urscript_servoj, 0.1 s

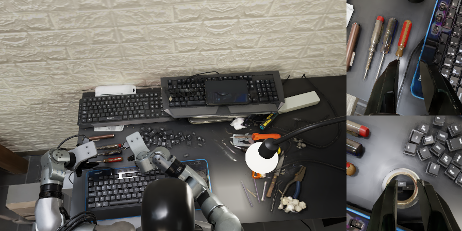R joints -83 13 24 35 74 64 -59, 325 126 43, 53 24 -81, 44 -90 2, 20. L joints -62 99 -53 15 -44 7 -74, 276 276 97, 25 -48 -84, -94 -34 -8, 22. Camera -49 -10 1014, 48 1 -88, -2 -100 -2
servoj([-1.4521, 0.2241, 0.4196, 0.6161, 1.2926, 1.1125, -1.0294]) # right
rq_move(193) # right
servoj([-1.0757, 1.7200, -0.9180, 0.2663, -0.7597, 0.1171, -1.2944]) # left
rq_move(187) # left

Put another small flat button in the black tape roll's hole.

servoj([-1.3831, 0.2016, 0.3400, 0.5324, 1.3401, 1.1064, -1.1835]) # right
rq_move(194) # right
rq_move(189) # left
